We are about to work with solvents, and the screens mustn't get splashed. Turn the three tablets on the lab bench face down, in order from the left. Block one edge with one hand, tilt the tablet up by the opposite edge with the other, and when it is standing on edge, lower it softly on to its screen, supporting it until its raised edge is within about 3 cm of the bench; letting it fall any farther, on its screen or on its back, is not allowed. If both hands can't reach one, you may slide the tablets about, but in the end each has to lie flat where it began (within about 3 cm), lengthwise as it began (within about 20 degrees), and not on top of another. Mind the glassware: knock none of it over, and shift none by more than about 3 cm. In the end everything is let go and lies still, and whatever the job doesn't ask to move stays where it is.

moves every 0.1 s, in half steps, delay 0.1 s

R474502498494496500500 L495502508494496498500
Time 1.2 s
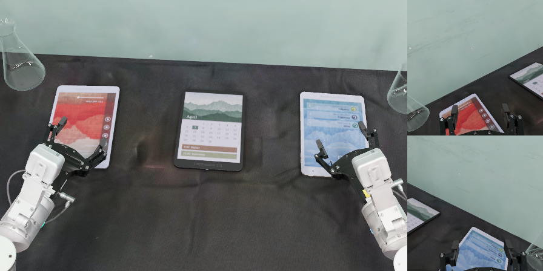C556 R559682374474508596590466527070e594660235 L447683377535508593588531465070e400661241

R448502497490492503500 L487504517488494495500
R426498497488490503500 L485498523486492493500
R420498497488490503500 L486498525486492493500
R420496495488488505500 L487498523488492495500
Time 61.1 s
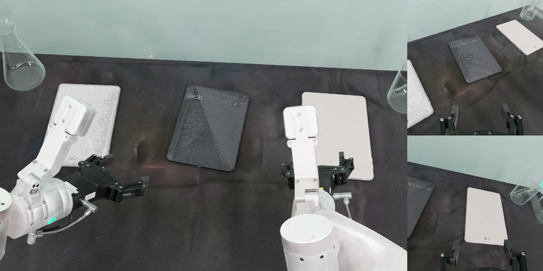C556 R546676358523552582595470492070e598644261 L469678354553557563581489442070e379627257

hold
hold
hold
hold
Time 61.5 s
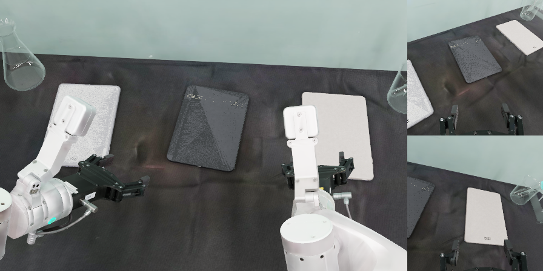C556 R546676358523552582595470492070e598644261 L469678354553557563581489442070e379627257

done
